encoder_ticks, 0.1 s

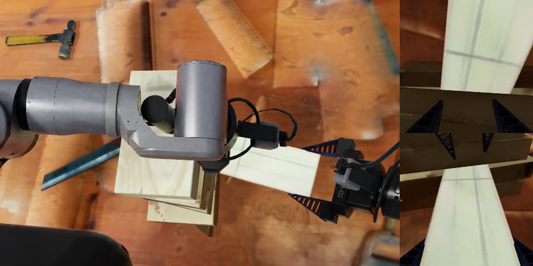R joints -42 -87 85 -91 -11 -56 -54, 296 -218 100, 23 92 -31, 97 -24 -1, 89. L joints -112 20 -89 -84 -84 -77 -87, 340 -65 138, 11 5 -99, -99 4 -11, 56. Camera 145 -209 891, 27 23 -94, 7 -97 -22
1566,1058,3019,1016,1919,1416,1437,89,777,2275,1032,1098,1091,1171,1056,56

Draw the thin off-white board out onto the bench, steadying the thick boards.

1565,1058,3020,1023,1920,1407,1438,48,776,2274,1032,1099,1092,1170,1056,55
